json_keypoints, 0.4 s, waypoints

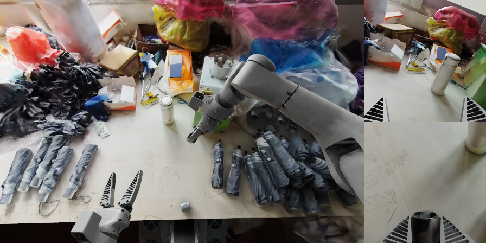R 522 -37 153, -10 37 -92, 84 -46 -28, 35. L 360 203 201, 95 -11 -31, 1 -94 34, 99. Camera 242 16 798, 48 -2 -88, -2 -100 1
{"right": {"points": [534.6, -82.1, 263.3, 499.1, -24.6, 160.3, 545.3, -50.2, 144.8]}, "left": {"points": [246.4, 215.8, 237.2, 360.3, 147.1, 221.0, 359.6, 259.2, 180.3]}}

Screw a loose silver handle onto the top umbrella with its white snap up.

{"right": {"points": [512.0, -89.3, 248.0, 492.5, -13.2, 156.8, 504.9, -24.9, 146.5]}, "left": {"points": [250.9, 191.9, 233.2, 361.3, 121.2, 220.0, 368.7, 223.1, 183.3]}}
